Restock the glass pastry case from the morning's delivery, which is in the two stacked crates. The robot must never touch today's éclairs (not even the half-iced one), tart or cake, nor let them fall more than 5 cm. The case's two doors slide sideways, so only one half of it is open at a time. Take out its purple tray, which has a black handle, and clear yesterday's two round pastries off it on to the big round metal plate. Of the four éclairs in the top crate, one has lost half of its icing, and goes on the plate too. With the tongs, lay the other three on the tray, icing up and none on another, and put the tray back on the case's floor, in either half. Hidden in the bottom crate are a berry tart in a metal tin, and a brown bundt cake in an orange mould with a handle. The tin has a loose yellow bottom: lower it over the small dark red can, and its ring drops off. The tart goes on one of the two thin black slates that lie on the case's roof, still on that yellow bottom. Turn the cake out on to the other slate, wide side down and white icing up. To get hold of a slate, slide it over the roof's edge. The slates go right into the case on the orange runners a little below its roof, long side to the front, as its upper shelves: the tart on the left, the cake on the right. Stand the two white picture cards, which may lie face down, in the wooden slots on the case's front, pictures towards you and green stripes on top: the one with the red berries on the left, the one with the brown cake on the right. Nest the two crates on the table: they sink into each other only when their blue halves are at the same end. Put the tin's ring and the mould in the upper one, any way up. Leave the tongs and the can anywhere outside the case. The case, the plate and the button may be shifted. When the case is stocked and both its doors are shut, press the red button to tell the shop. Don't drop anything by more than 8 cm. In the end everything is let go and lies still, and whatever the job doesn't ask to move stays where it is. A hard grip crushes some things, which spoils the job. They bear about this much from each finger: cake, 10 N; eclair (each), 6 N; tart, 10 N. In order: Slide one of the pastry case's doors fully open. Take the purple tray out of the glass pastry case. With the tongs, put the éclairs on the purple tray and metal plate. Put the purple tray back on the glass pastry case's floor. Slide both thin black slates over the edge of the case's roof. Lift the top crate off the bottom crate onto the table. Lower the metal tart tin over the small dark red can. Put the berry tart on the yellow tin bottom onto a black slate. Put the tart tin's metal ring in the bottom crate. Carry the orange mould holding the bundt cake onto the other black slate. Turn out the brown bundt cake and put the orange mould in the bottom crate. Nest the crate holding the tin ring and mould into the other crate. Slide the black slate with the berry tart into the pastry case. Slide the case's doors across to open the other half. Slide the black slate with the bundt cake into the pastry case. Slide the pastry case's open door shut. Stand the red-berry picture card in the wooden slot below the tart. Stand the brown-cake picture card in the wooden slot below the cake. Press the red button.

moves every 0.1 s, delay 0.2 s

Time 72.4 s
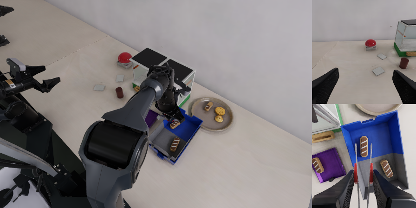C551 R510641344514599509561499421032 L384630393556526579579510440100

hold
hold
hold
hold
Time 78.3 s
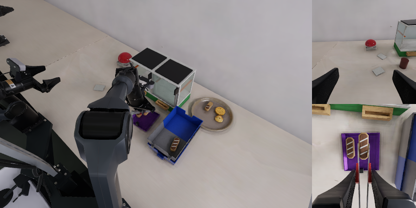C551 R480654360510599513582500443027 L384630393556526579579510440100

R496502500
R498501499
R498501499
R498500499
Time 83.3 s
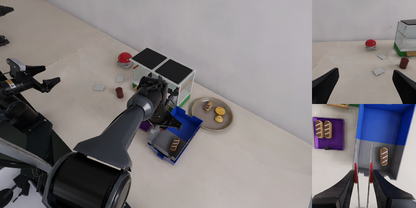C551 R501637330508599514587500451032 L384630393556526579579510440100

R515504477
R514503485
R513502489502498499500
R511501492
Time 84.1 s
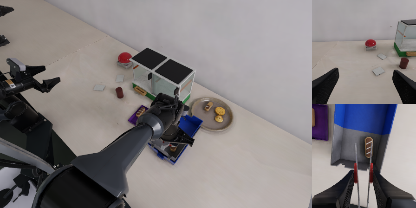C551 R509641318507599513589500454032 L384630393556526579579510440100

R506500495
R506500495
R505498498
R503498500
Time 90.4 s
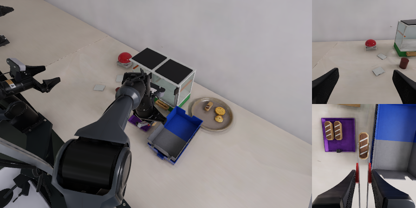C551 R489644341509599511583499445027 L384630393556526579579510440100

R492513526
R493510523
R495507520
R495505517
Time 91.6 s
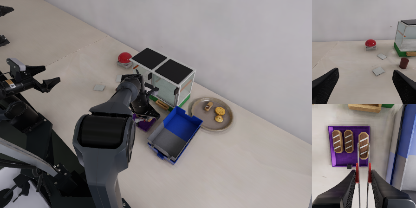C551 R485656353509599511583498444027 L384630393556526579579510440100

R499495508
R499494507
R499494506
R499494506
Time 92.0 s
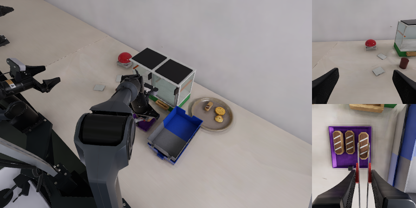C551 R484657354509599511583498444027 L384630393556526579579510440100

R500495505
R500496503
R500498501
hold
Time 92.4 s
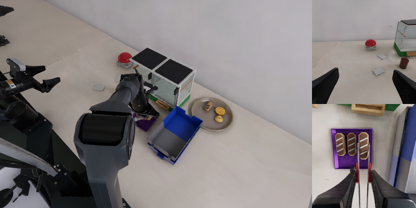C551 R484656355510599513583499444027 L384630393556526579579510440100

hold
R500505501
R500510501
R500512500
R500515498
R500516496
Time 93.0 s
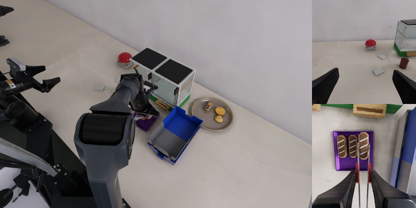C551 R484656357510598515583500444027 L384630393556526579579510440100

R500516495
R500513495498501501500
R500513495
R500514495
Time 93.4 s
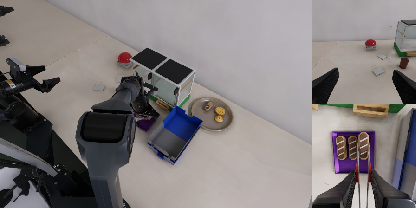C551 R484659357510598515583500444027 L384630393556526579579510440100

R500513495
R500511494
R500508494
R500507494
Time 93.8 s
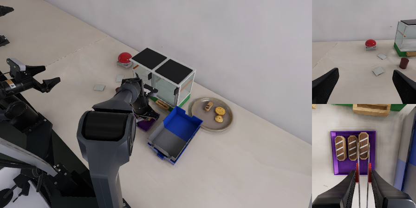C551 R484661357510598515583501444027 L384630393556526579579510440100

R501506494
R501506494
R500505495
R500504497
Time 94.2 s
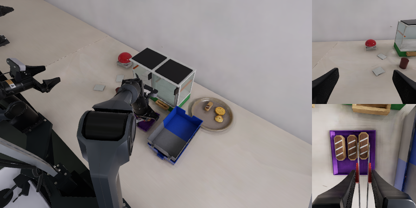C551 R484662356510598515583500444027 L384630393556526579579510440100

R500502499
hold
hold
hold
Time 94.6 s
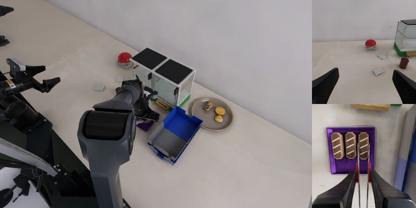C551 R484663356509599513583500444027 L384630393556526579579510440100

R500500500500500500506
R500500500500500500506
hold
hold
hold
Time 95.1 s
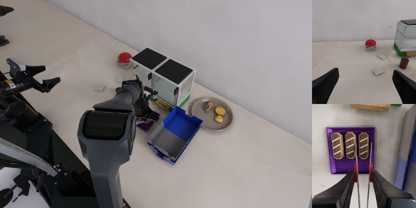C551 R484663356509599513583500444032 L384630393556526579579510440100

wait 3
R498486500500499501500
R497472499501498501500
R483465496504494505500
R471463494508489508500
R461472495511486510500
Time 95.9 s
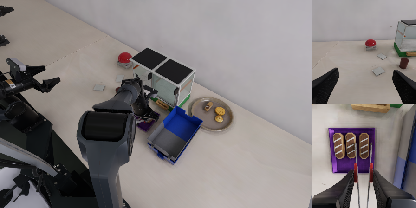C551 R483658355508599515583501445032 L384630393556526579579510440100

R454482497513484511500
R452490506516484510500
R453494513517485510500
R465495513514490507500
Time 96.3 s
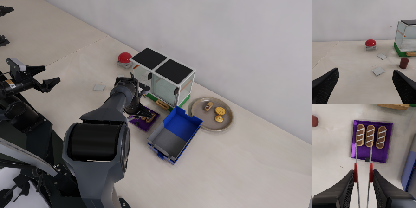C551 R470652354493596527589518459032 L384630393556526579579510440100

R467496516514492506500
R465497519516492505500
R469497518514493504500
R468500520517494502500
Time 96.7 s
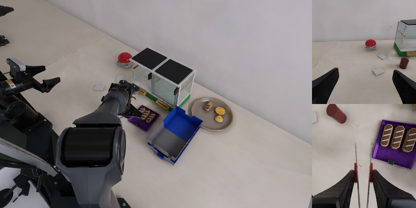C551 R457652359481589541591531474032 L384630393556526579579510440100

R468504522519496501500
R473508521521498496500
R481510519522501492500
R495511511518505487500
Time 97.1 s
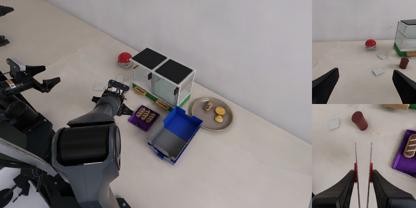C551 R448654364478581555592536483032 L384630393556526579579510440100

R505513504515507483500
R503516495511508480500
R497518489508508478500
R486519483505506480500
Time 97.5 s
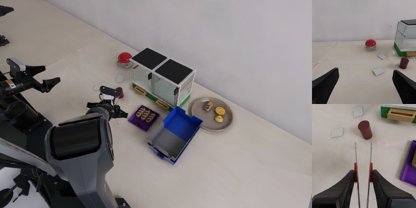C551 R447659366494572570596524484032 L384630393556526579579510440100

R482517482503504484500
R482514483502502487500
R489508489501501492500
R495510494500501495500
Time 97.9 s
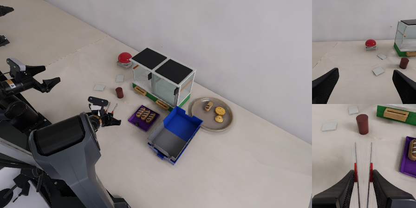C551 R441665361510568573598507480032 L384630393556526579579510440100

R498512496500501497500
R500514498
R499512498501500498500
R498508499
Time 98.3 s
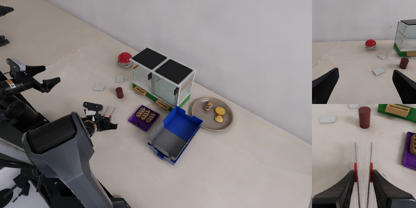C551 R440670359514568572598502479032 L384630393556526579579510440100

R498507500
R498507500
R499507500
R498507500
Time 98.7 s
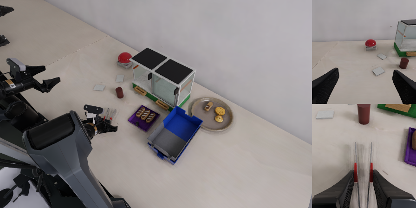C551 R440672359515568572598501479032 L384630393556526579579510440100

R499505500
R499502500
hold
hold
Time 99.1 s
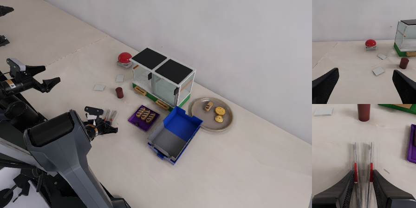C551 R439674358515568572598501479032 L384630393556526579579510440100

hold
R499500500501500499514
R499500500501500499514
R499500500500500500507
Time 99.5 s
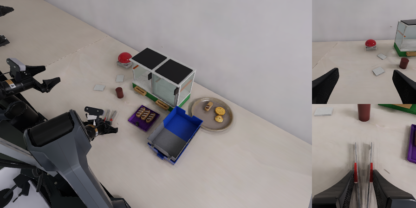C551 R439674358515567573598501479038 L384630393556526579579510440100

hold
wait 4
R506485497501503500500
R513470494503505499500
R526472489505510497500
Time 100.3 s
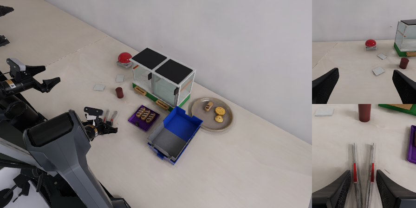C551 R439674358515567573598501479045 L384630393556526579579510440100

R536481485508514496500
R532491487507513496500
R534497488508514497500
R535501489508514497500
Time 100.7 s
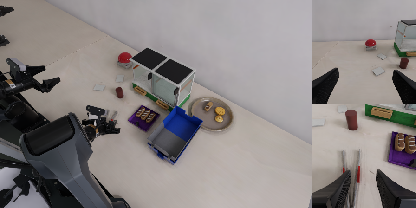C551 R448668355526562574595498468045 L384630393556526579579510440100

R530502491507512497500
R528504491507510496500
R525503492507508496500
R524502492507508497500
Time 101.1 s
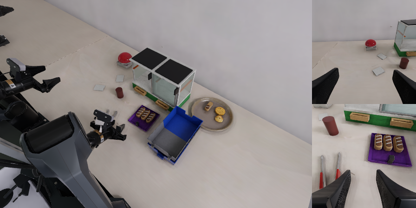C551 R457668352538556574590499456045 L384630393556526579579510440100

R521500493507506497500
R519499494506505497500
R516499495505504497500
R514499496505504498500
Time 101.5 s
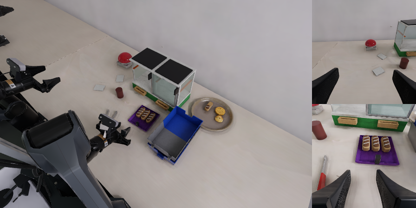C551 R463669349544550575586499449045 L384630393556526579579510440100

R510499497503503498500
R510499497503502498500
R510499497503502498500
R512499496504503498500
